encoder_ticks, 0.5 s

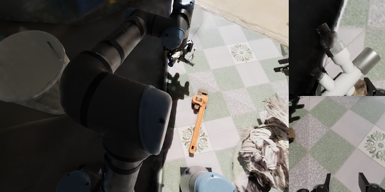R joints -126 -107 -95 -67 120 -88, 481 -574 209, 31 39 -87, 79 -61 0, 47. L joints -110 -125 -79 -70 84 -34, 592 -158 98, -8 -8 -99, 25 -97 5, 70. Camera 96 -10 828, 36 2 -93, 1 -100 -2
617,831,969,1285,3409,1047,47,794,629,1154,1256,3005,1656,70

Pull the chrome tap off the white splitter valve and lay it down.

668,819,924,1369,3407,1104,46,642,457,1437,1226,3022,1541,31
